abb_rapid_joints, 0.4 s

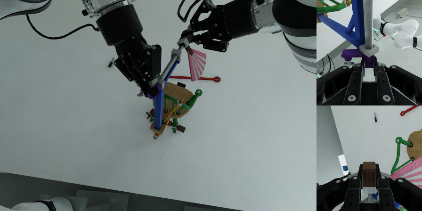R joints 24 -12 2 -113 46 131 24, 517 -23 432, 23 73 -65, -23 -61 -76, 21. L joints -15 -6 -13 -96 -42 75 -2, 333 49 437, -51 -47 -72, -27 -71 66, 18. Camera 140 8 756, 45 5 -89, 14 -99 1
T_ROB_R: MoveAbsJ [23.7,-11.9,2.3,-113.0,45.8,131.2,24.2], vmax, fine, tool0;
T_ROB_R: g_MoveTo 20.6;
T_ROB_L: MoveAbsJ [-14.7,-6.4,-12.9,-96.4,-42.0,74.6,-1.7], vmax, fine, tool0;
T_ROB_L: g_MoveTo 18.4;

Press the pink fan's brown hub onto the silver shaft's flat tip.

T_ROB_R: MoveAbsJ [24.3,-13.1,2.5,-114.4,45.7,131.9,24.8], vmax, fine, tool0;
T_ROB_R: g_MoveTo 0.4;
T_ROB_L: g_MoveTo 0.0;
